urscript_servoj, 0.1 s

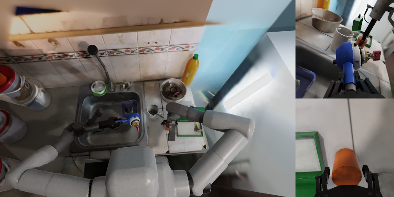R joints 114 49 -130 -113 -7 -24 60, 339 -200 207, 0 0 -100, 9 100 0, 71. L joints -94 76 125 -106 -88 -4 -45, 370 126 278, 21 -94 -25, -87 -30 39, 24. Camera 42 -45 1238, 45 -2 -89, -8 -100 -2
servoj([1.9978, 0.8531, -2.2681, -1.9742, -0.1185, -0.4269, 1.0555]) # right
rq_move(6) # right
servoj([-1.6331, 1.3294, 2.1895, -1.8414, -1.5425, -0.0659, -0.7878]) # left
rq_move(170) # left

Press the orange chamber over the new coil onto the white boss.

servoj([1.9970, 0.8531, -2.2680, -1.9735, -0.1185, -0.4269, 1.0548]) # right
rq_move(2) # right
servoj([-1.6341, 1.3569, 2.1975, -1.8790, -1.6536, 0.0319, -0.7592]) # left
rq_move(255) # left
